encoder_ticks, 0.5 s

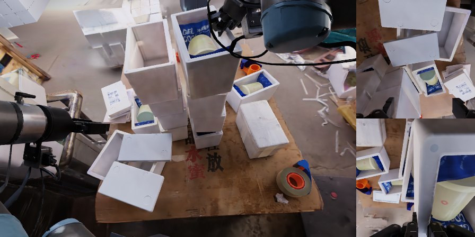R joints 103 -69 51 -106 -81 -6, 694 39 632, 50 28 -82, -40 91 7, 14. L joints 73 -127 113 -104 -82 -15, 374 368 526, 49 0 -87, 0 100 0, 88. Camera 203 22 919, 50 23 -84, 23 -96 -12
3221,1263,2625,846,1131,1976,14,2877,605,3329,863,1118,1881,88

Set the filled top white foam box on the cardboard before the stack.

3141,952,2974,832,1199,1870,0,2877,605,3329,863,1118,1881,88
